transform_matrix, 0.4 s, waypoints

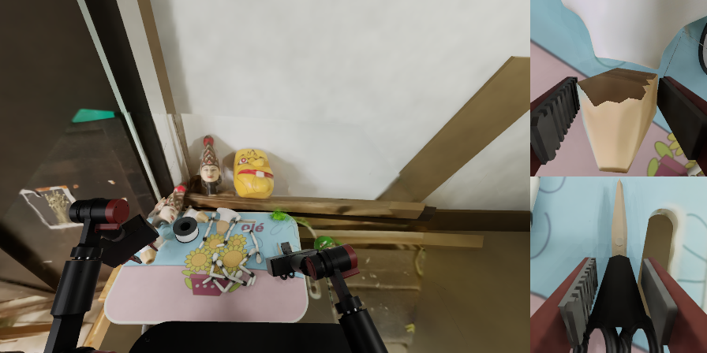R 504 -89 28, 53 13 -84, 25 -97 1, 29. L 497 353 56, 23 -9 -97, 64 -74 22, 50. Base. Camera 104 -3 739, 76 -2 -65, 0 -100 4
right matrix: 0.812 0.247 0.529 0.504 0.212 -0.969 0.127 -0.089 0.544 0.009 -0.839 0.028; gripper: 0.029
left matrix: 0.737 0.638 0.226 0.497 0.668 -0.739 -0.092 0.353 0.108 0.218 -0.970 0.056; gripper: 0.050
base: 0.000 0.000 0.000

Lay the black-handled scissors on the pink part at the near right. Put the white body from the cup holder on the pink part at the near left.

right matrix: 0.825 0.198 0.530 0.456 0.170 -0.980 0.101 -0.088 0.539 0.007 -0.842 0.025; gripper: 0.000
left matrix: 0.876 0.440 0.196 0.449 0.464 -0.881 -0.096 0.373 0.131 0.175 -0.976 0.052; gripper: 0.008
